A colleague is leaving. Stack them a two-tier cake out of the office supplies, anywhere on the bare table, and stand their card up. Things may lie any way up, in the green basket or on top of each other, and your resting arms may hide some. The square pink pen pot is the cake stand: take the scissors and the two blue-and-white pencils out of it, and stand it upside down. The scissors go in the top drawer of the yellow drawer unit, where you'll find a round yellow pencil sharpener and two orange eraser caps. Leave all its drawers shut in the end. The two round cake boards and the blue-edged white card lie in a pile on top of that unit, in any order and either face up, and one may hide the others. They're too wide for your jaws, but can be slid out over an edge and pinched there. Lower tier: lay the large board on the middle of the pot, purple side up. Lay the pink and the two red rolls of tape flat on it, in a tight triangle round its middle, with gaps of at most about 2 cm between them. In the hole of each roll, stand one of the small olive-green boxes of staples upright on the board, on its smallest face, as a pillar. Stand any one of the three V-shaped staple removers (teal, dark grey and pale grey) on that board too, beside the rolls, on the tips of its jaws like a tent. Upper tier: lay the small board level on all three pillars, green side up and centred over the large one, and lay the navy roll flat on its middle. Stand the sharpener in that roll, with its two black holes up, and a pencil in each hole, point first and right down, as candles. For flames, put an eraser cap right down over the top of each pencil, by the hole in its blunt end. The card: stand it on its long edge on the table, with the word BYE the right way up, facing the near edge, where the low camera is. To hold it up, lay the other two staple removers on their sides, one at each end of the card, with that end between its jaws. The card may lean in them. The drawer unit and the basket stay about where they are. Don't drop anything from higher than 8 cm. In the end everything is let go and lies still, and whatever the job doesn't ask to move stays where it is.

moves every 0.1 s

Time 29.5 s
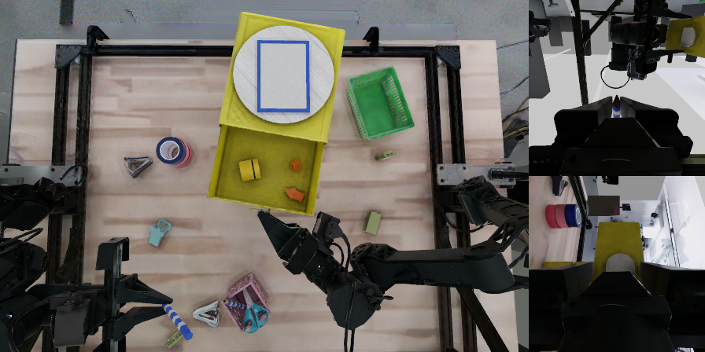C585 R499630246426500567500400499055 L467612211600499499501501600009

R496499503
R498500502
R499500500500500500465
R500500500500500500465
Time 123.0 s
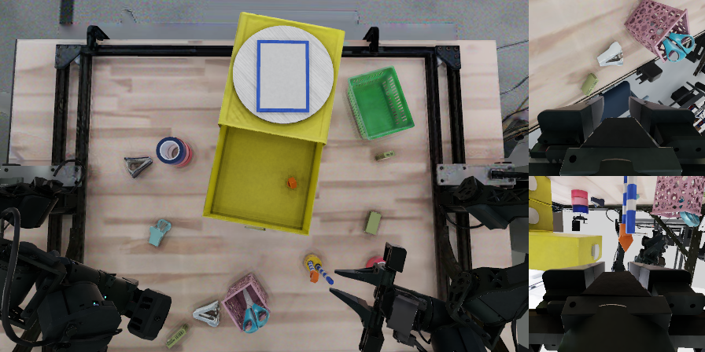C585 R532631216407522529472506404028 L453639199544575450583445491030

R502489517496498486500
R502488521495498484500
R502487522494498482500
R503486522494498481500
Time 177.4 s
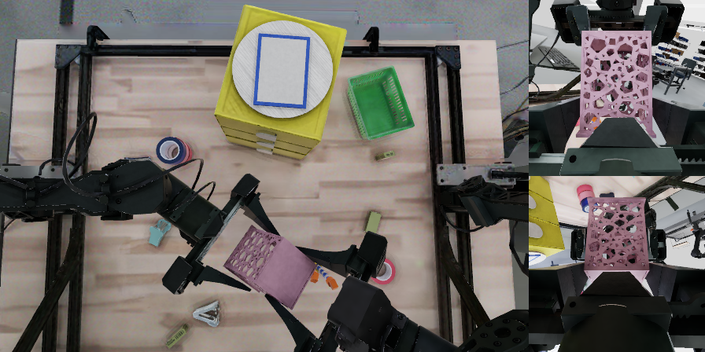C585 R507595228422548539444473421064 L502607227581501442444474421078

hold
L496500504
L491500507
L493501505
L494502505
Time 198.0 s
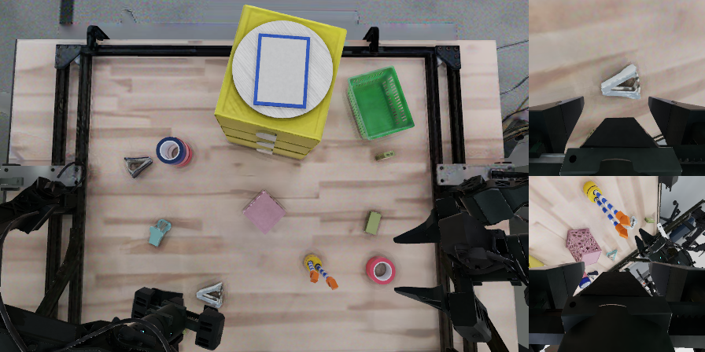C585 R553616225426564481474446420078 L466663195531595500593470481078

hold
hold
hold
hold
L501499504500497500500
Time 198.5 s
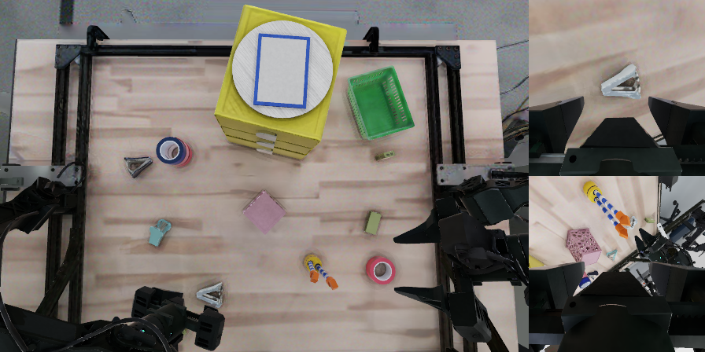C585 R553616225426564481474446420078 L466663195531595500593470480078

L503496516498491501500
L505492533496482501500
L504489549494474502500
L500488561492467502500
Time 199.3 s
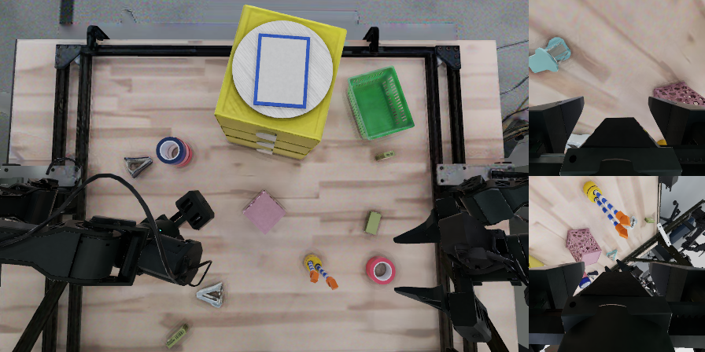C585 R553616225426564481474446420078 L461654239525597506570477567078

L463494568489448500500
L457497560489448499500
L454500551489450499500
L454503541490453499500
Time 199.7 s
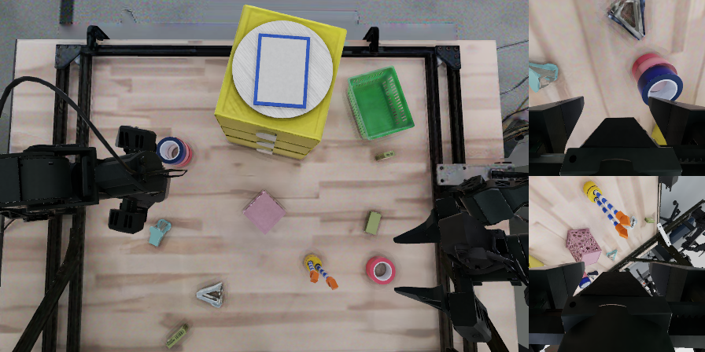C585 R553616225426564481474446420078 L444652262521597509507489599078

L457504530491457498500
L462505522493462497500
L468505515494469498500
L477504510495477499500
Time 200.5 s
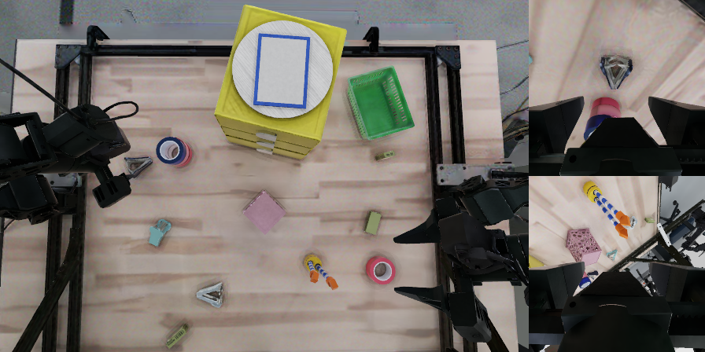C585 R553616225426564481474446420078 L427654271518598510451500587078

hold
hold
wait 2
L501506500500500500482
L502512500500501500482
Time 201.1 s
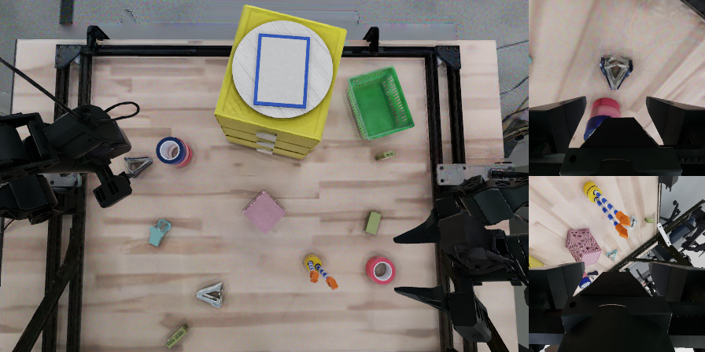C585 R553616225426564481474446420078 L428656271518598510451500587068

L502510500500501500488
L502510501
L502513501
L502512501
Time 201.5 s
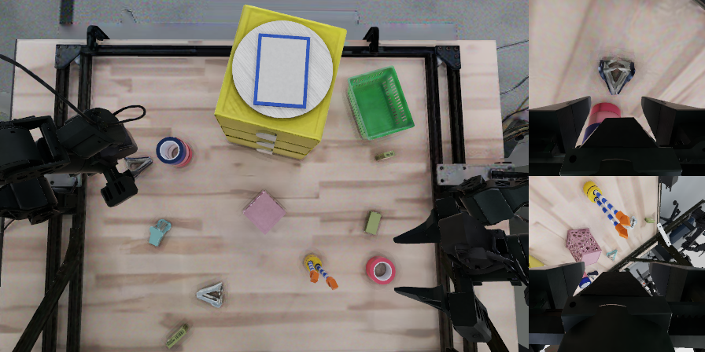C585 R553616225426564481474446420078 L429660271519598510452500588061

L502512501500501500500
L503513501
L503512500
L503512501500501500500
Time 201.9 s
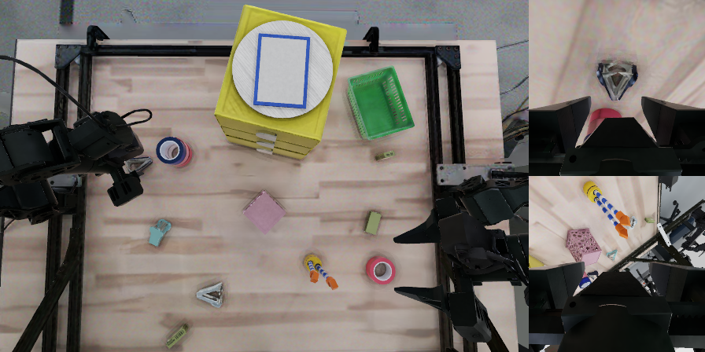C585 R553616225426564481474446420078 L430665272519598510453500588061

L503513501
L502511501
L502512501
L502514501500501500500
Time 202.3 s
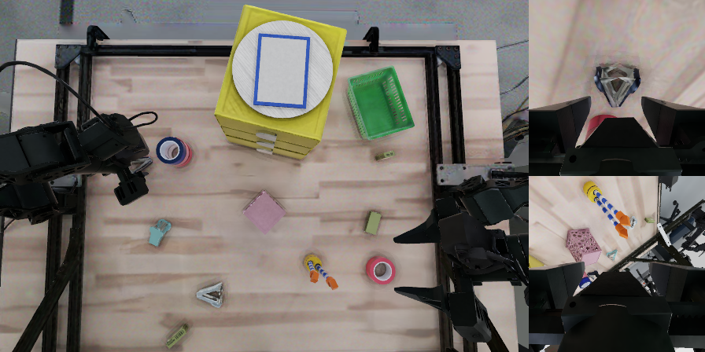C585 R553616225426564481474446420078 L431670272519598510454500589061

L502512500
L502511500
L502512501500501500500
L501509501500501500460
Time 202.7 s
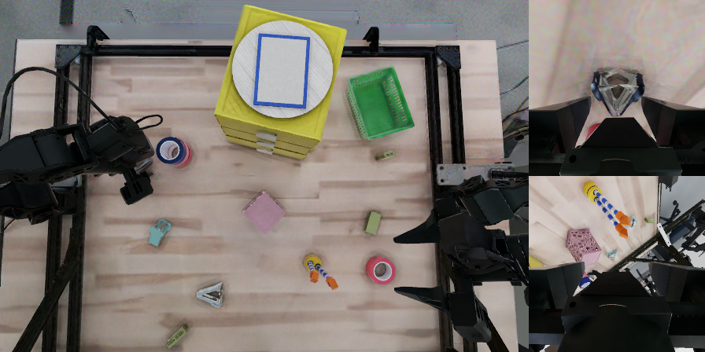C585 R553616225426564481474446420078 L431674272520598510455500589055

L500504500500501501460
L499501500500500501460
L500500500500500500470
L500500499500500500481
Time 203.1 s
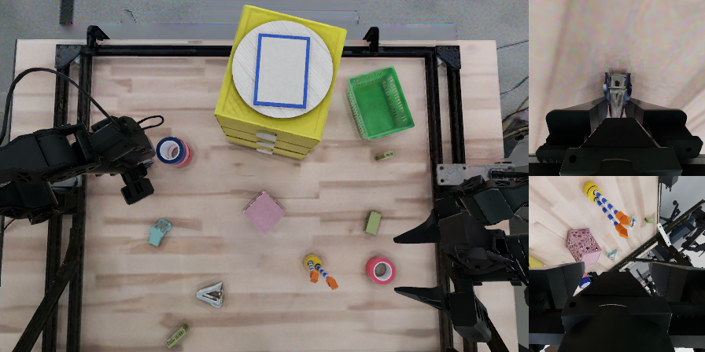C585 R553616225426564481474446420078 L431675272519598510456500590019

L500500500500500500481
L499500500500500500481
hold
hold
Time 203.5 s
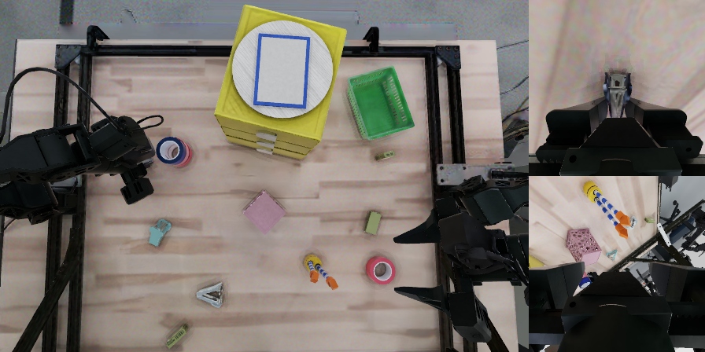C585 R553616225426564481474446420078 L431674272519598510456500590019

L500495500
L500489500
L500485500
L500486500
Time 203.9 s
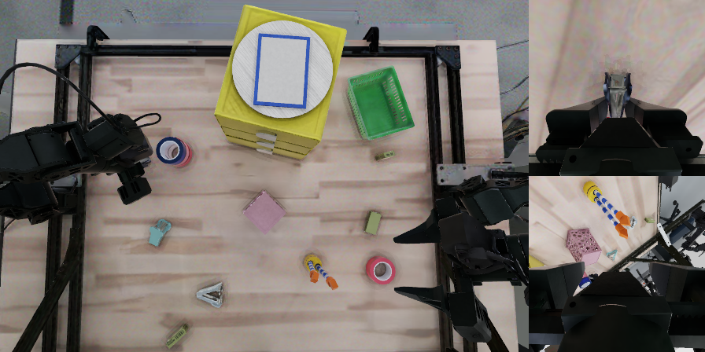C585 R553616225426564481474446420078 L431670272519598510456500590019

L500486500
L500485500
L500484500
L500484500
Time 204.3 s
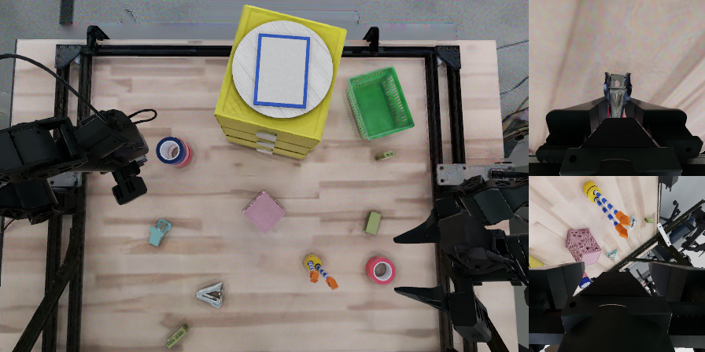C585 R553616225426564481474446420078 L431665272519598510456500590019

L500485500
L500490500
L500490500
L500488500
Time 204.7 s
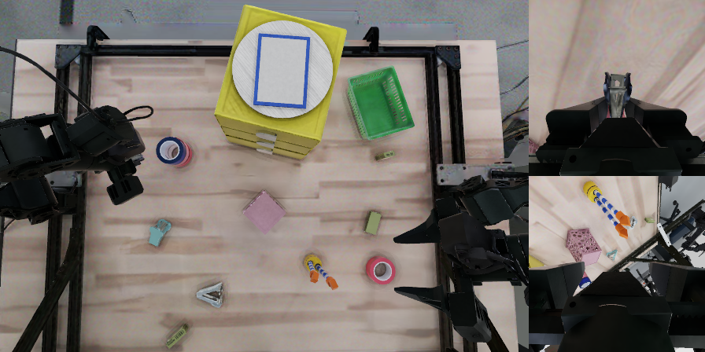C585 R553616225426564481474446420078 L432660272519598510456500590019

L500485500
L500485500
L499485500
L500490500
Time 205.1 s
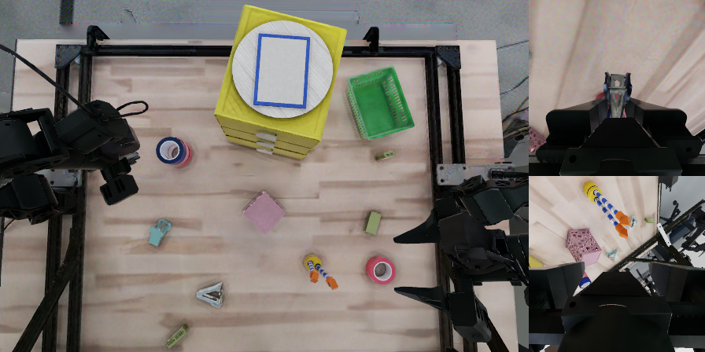C585 R553616225426564481474446420078 L432654272519598510456500590019

L500490500
L500487500
L499485500
L499485500
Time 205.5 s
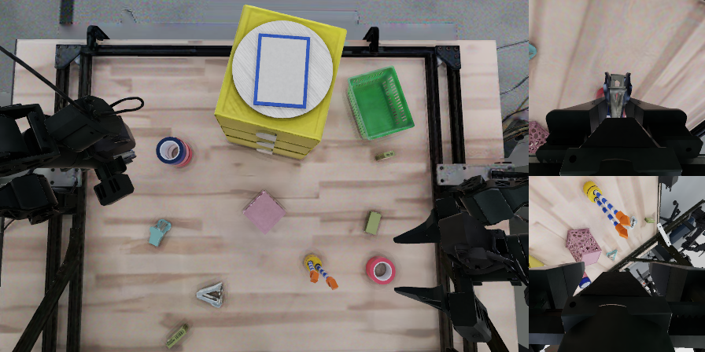C585 R553616225426564481474446420078 L432649272519598509456500590019

L500484500
L500490500
L500490500
L500487500
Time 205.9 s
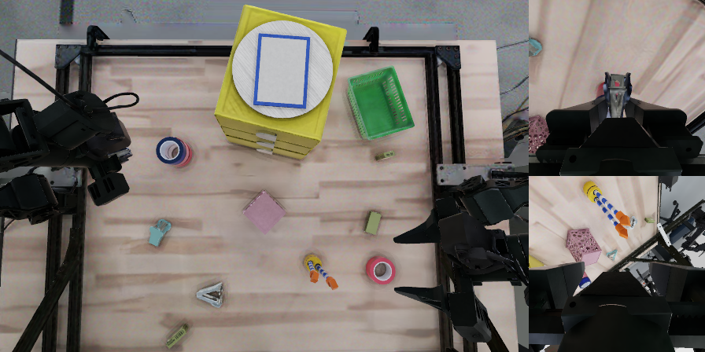C585 R553616225426564481474446420078 L432644272520598510456500590019

L500485500
L500485500
L500485501
L499491500
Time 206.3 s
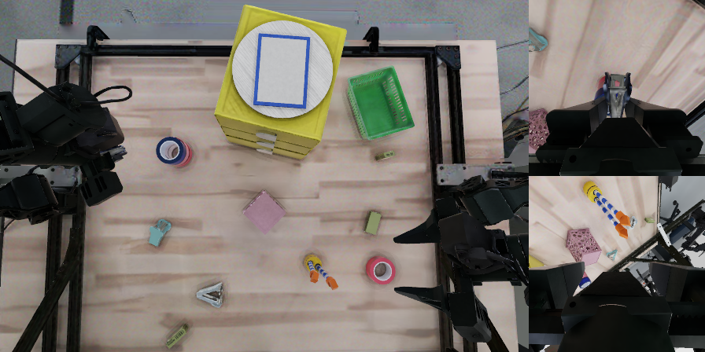C585 R553616225426564481474446420078 L432639272520598510456500590019

L499491500
L500487500
L500485500
L500490500
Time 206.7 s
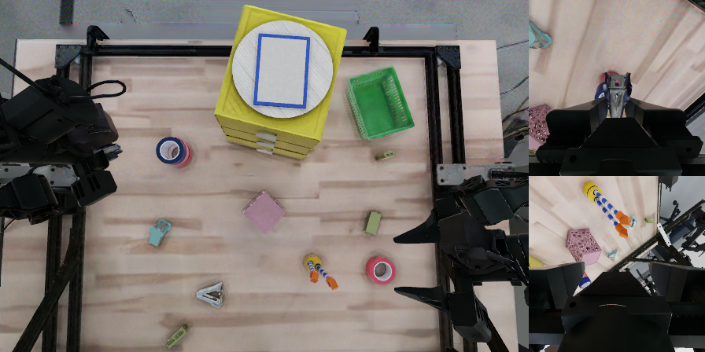C585 R553616225426564481474446420078 L432634272520598510456500590019

L500496500
L500499500
hold
hold
L504500499
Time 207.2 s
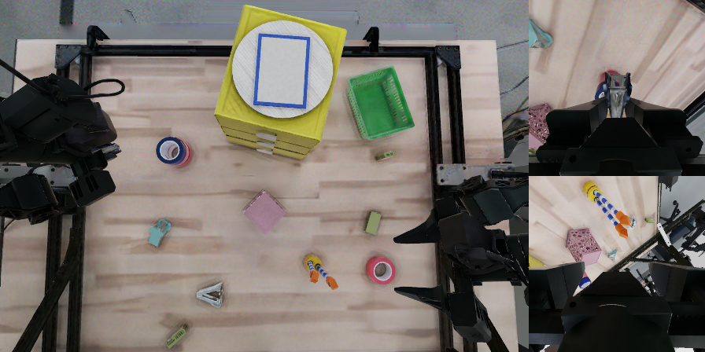C585 R553616225426564481474446420078 L432633272519598510456500590019

L515500496499502501490
L529500490498504502490
L542502481498506503490
L551506470499508504490
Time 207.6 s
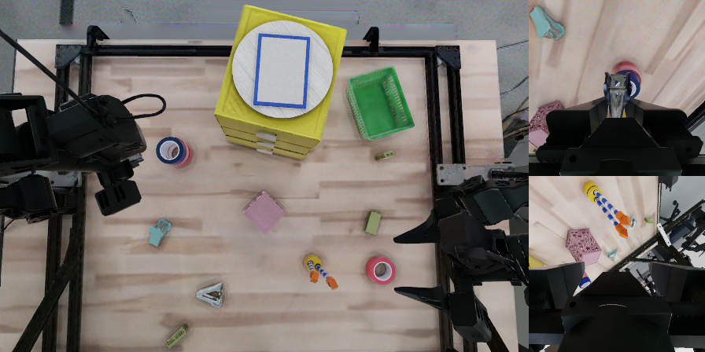C585 R553616225426564481474446420078 L445634267517598506462500593019

L555512460499508504490
L555517449499509504490
L550520442500509504490
L541523439501508504490
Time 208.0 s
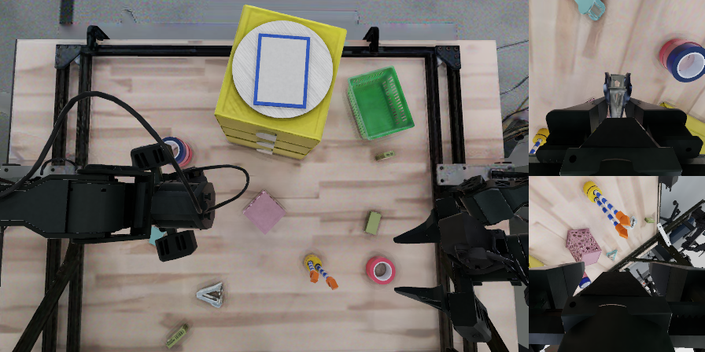C585 R553616225426564481474446420078 L466642246511599504474499597019

L531524443501507504490
L521520453501505503490
L512513471501503501490
L504506488
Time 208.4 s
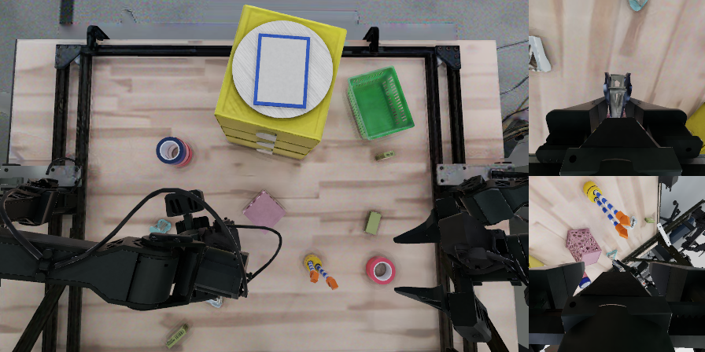C585 R553616225426564481474446420078 L473649231508600505480496598019

L501501498
hold
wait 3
L505502496
L518507485500503498490
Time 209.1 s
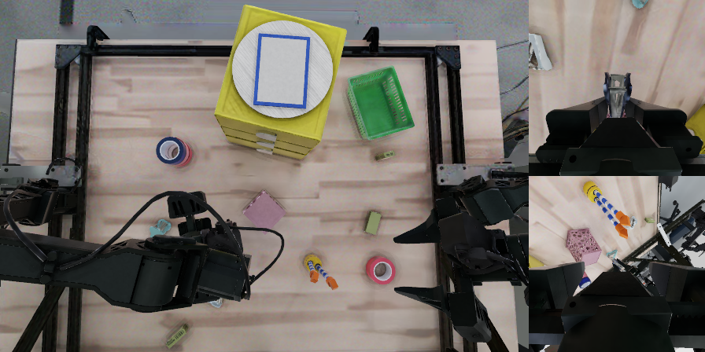C585 R553616225426564481474446420078 L475650229509599505481496598019

L535513468499506496490
L547521453499508494490
L549528443499509494490
L545533439498510494490
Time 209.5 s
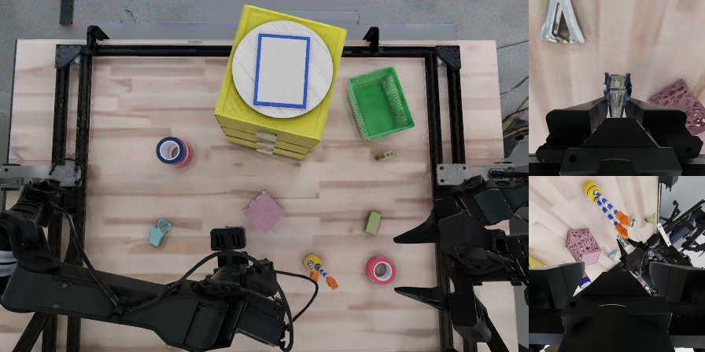C585 R553616225426564481474446420078 L493659211516599503492498600019

L537534442498509494490
L526531451499507495490
L515520468499505497490
L506508488
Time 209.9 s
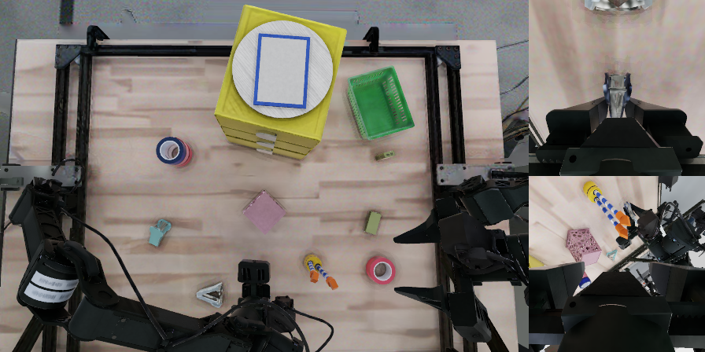C585 R553616225426564481474446420078 L502670195522598500501500600019

L502501498
hold
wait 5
L500506500
L500512500
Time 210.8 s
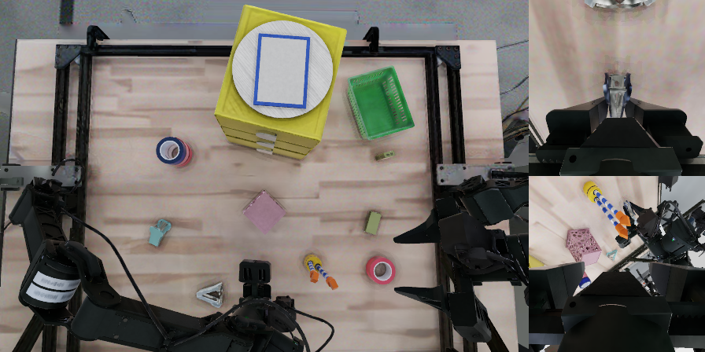C585 R553616225426564481474446420078 L502672195522598500501500600019

L500510500
L500507500
L500505500
L500504500500500500538
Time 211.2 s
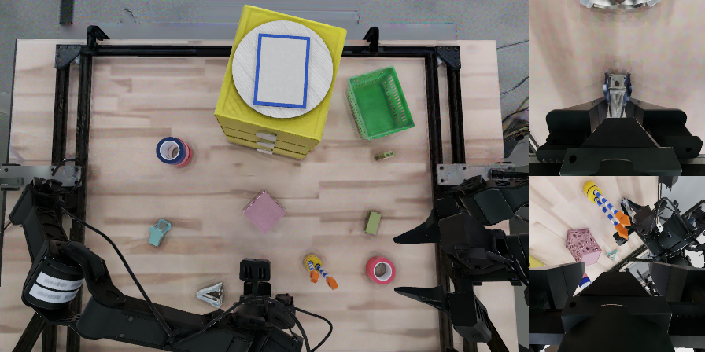C585 R553616225426564481474446420078 L502674195522598500501500600022

L499503501500500501538
L500500500500500500532
L500500500500500500512
hold
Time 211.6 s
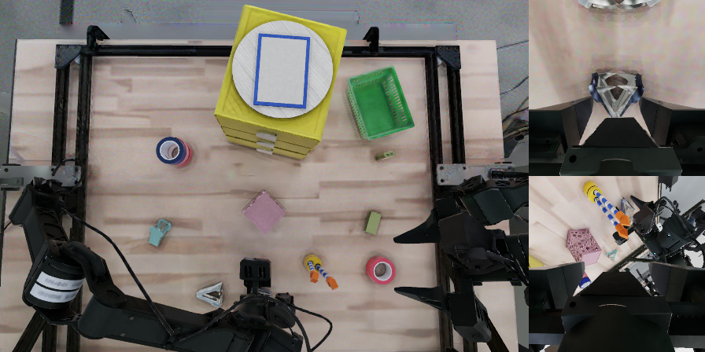C585 R553616225426564481474446420078 L502675195522598500501500600056

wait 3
L498494500
L497488500
L496485500
L498489500
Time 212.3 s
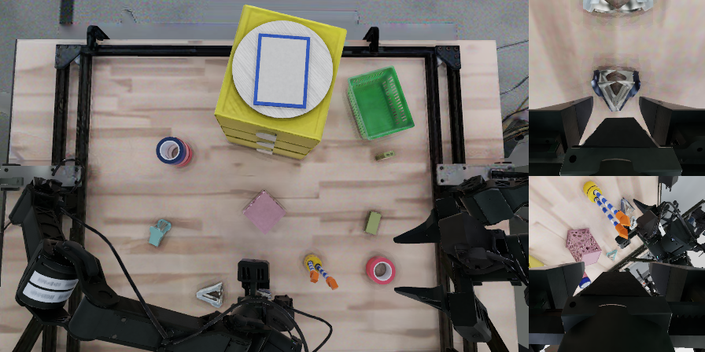C585 R553616225426564481474446420078 L501671195522598500501500600056

L498489500
L498486500
L497485499
L496485500
